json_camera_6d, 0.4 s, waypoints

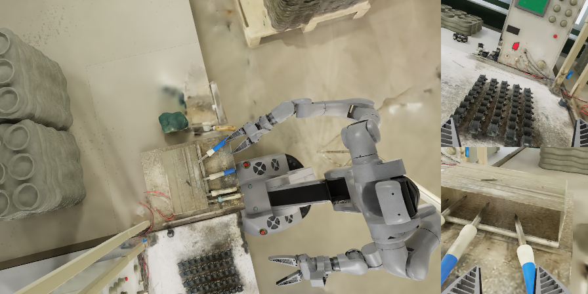R 47 -2 1365, -75 50 43, -52 -85 9, 55. L 235 541 1210, -93 24 28, -30 -93 -22, 119. Camera 1444, 2 -11 -99
{"right": {"position": [0.047, -0.002, 1.365], "rotation": [-0.407, 0.160, -0.899, -0.521, -0.849, 0.085], "gripper": 0.055}, "left": {"position": [0.235, 0.541, 1.210], "rotation": [-0.210, 0.292, -0.933, -0.305, -0.926, -0.221], "gripper": 0.119}}

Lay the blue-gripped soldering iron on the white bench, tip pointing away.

{"right": {"position": [0.010, -0.025, 1.394], "rotation": [-0.408, 0.236, -0.882, -0.622, -0.779, 0.079], "gripper": 0.056}, "left": {"position": [0.235, 0.541, 1.210], "rotation": [-0.210, 0.292, -0.933, -0.305, -0.926, -0.221], "gripper": 0.119}}
